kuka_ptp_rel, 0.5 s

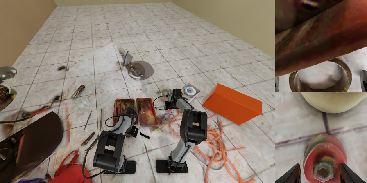R joints -9 107 71 -31 -4 -12, 422 -218 50, 40 2 -92, 7 -100 1, 48. L joints -12 84 42 -49 0 7, 210 122 15, -1 0 -100, -33 -94 0, 98. Camera -66 76 841, 64 -3 -77, -1 -100 3

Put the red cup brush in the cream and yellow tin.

R: PTP_REL {A1 0.00, A2 0.11, A3 0.13, A4 -0.02, A5 -0.01, A6 0.00}
L: PTP_REL {A1 -0.04, A2 0.06, A3 -0.10, A4 0.14, A5 0.00, A6 -0.05}
